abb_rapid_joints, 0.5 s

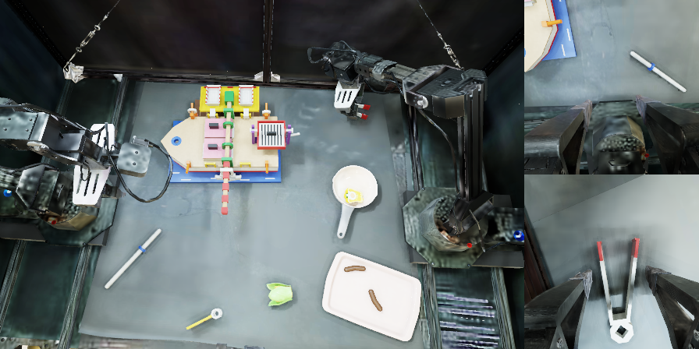R joints -52 37 -6 -16 85 151, 347 -270 14, -15 -50 -85, -96 29 1, 54. L joints -1 -37 33 1 84 -1, 9 276 236, 0 -17 -99, -100 0 0, 45. Camera -208 -18 899, 35 2 -94, 6 -100 0
T_ROB_R: MoveAbsJ [-52.3,37.1,-6.0,-16.4,84.9,150.9], vmax, fine, tool0;
T_ROB_R: g_MoveTo 53.6;
T_ROB_L: MoveAbsJ [-0.7,-37.4,32.7,0.7,83.8,-1.2], vmax, fine, tool0;
T_ROB_L: g_MoveTo 44.6;

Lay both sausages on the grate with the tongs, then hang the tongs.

T_ROB_R: MoveAbsJ [-52.3,37.4,-6.2,-16.6,85.3,151.0], vmax, fine, tool0;
T_ROB_R: g_MoveTo 6.8;
T_ROB_L: g_MoveTo 45.1;
